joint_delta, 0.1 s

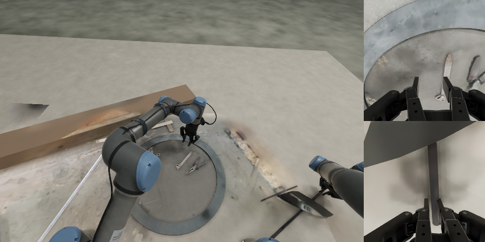R joints -133 -113 -110 -46 90 196, 316 -861 17, 1 0 -100, 86 51 0, 14. L joints -119 -138 -55 -96 92 5, 564 -62 81, -26 18 -95, -58 -82 0, 41. Camera -44 -27 977, 66 0 -75, 4 -100 3

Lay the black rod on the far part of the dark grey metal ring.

R490495509490500509487 L500500500500500500499
